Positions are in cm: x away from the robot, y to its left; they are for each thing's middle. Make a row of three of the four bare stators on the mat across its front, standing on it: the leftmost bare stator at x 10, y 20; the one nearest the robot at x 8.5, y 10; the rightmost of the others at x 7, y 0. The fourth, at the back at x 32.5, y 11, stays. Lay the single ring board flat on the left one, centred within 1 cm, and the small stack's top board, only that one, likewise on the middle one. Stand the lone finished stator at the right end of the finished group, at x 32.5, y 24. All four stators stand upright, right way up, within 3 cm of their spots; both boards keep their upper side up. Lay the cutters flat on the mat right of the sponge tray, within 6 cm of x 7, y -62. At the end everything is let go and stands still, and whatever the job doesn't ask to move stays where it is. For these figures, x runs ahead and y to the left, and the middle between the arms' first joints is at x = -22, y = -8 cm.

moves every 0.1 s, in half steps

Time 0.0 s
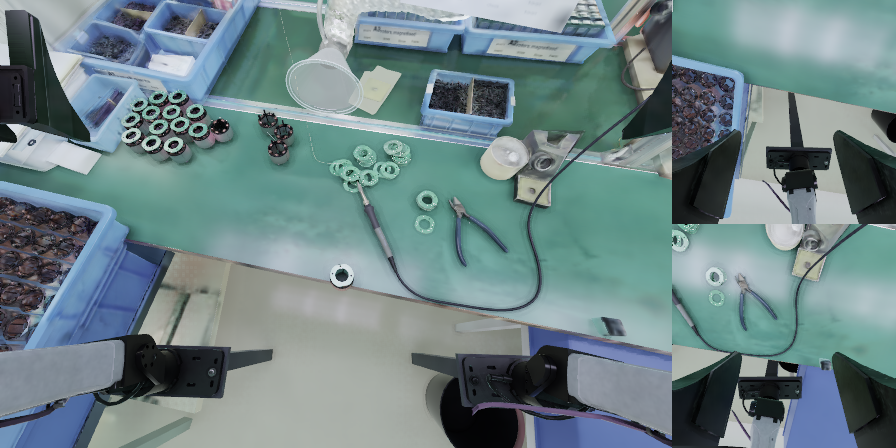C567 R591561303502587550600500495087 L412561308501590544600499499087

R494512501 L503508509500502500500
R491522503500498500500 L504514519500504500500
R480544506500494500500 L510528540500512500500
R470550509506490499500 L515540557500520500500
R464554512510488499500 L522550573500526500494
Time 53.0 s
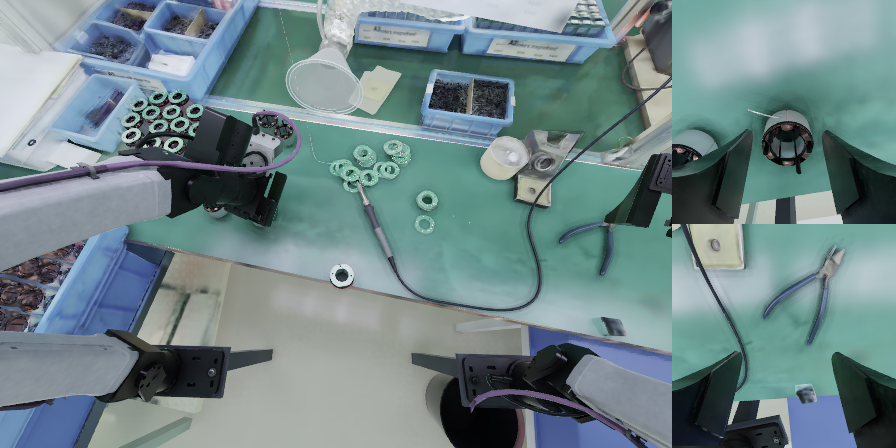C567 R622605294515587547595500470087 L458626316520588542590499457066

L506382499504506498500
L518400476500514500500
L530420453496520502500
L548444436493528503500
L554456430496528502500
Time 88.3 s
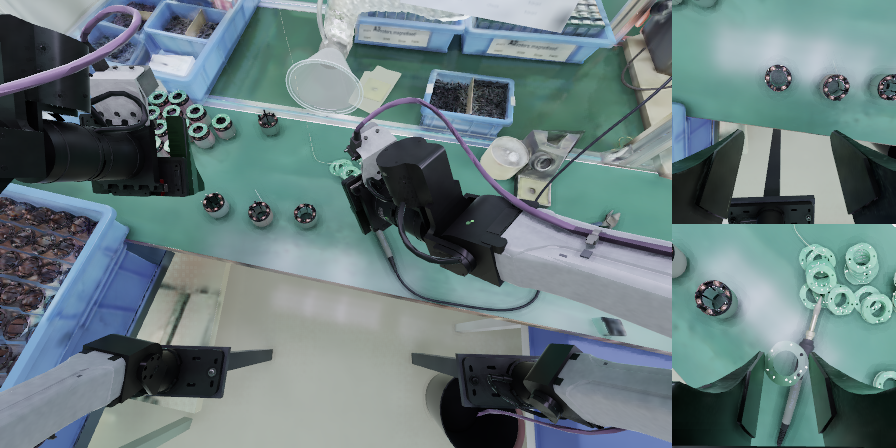C567 R508615311455561565582501557042 L432591308505583556600497496083

R404496517503490502490 L411518464482484505500
R401494517503490502490 L411518464483484504500
R401494517503488502490 L414520464483484504500
R403500514502488501490 L417520463485484502500
R405504511500488500490 L420518465483484501500
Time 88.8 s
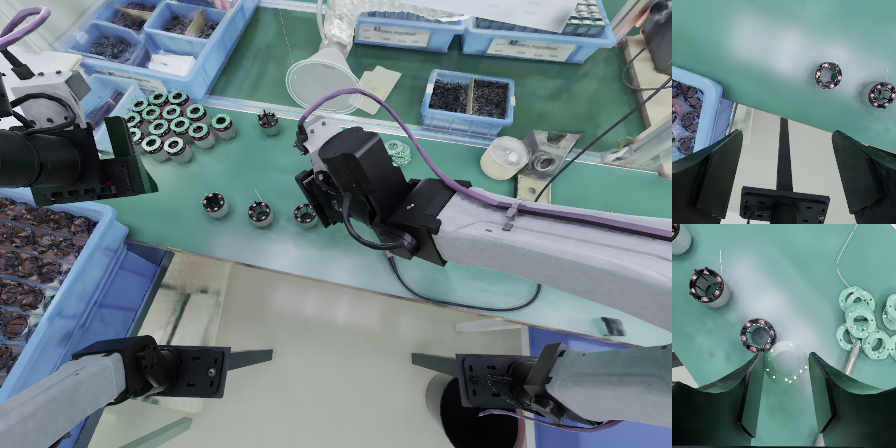C567 R489613314448559561577501564042 L412591306494584555599498513084

R405510508500486500490 L428518468484486499500
R405512503499484497490 L436518471484488499500
R405516501498482496490 L448516474485492497500
R403516500498482496490 L455516478485494497500
R403518500498480496490 L461516482483496496500
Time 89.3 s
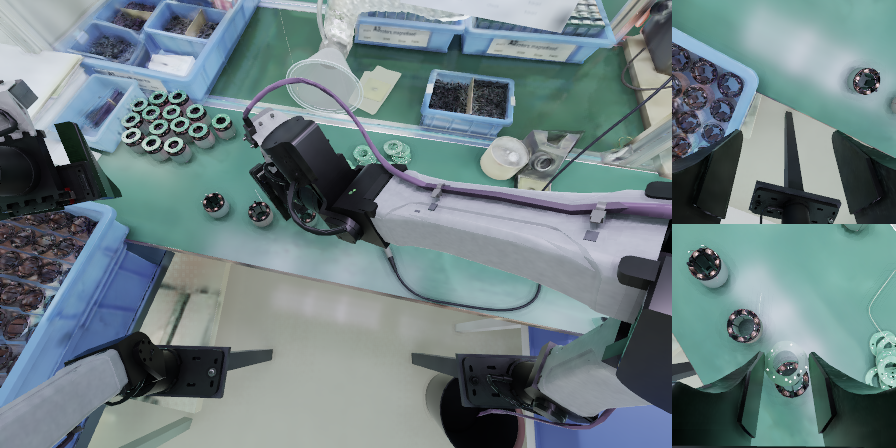C567 R471612317443558558572501570042 L399592302487584552597499525084

R403520495496478495490 L466514486485496497500
R403524492497476493490 L473510487488496497500
R404526491497476493490 L474506488488496497500
R410528488497476493490 L473504490491496496500
R418532488495478492490 L472504492491496496500
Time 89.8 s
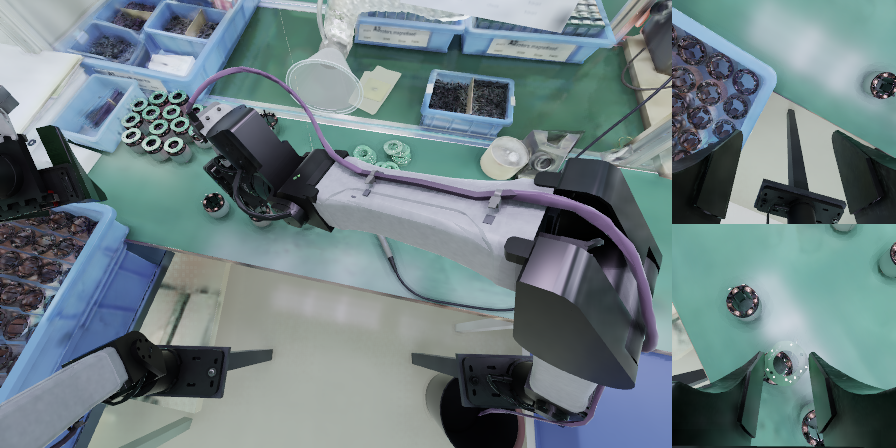C567 R454611319437557552564501577042 L393593301485585550595499530084

R429534488495480492490 L473506490491498496500
R435534487495480492490 L475504494491498496500
R446538484495482492490 L483504496491500496500
R451538483495484492490 L492504497491502496500
R457540482497484493490 L498504496491502496500
